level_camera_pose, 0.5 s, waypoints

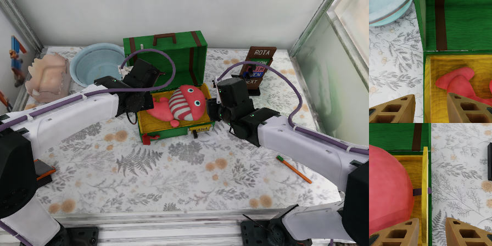R 135 577 392, -16 68 71, 98 1 21, 24. L -125 586 403, -12 81 57, 98 -1 21, 29. Camera 702, 5 88 48, 100 -6 0
R534644348484568571598501521024 L469647351488581557598499521029

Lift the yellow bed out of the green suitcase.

R533647348484570569597500522024 L469650352488582556598500521029
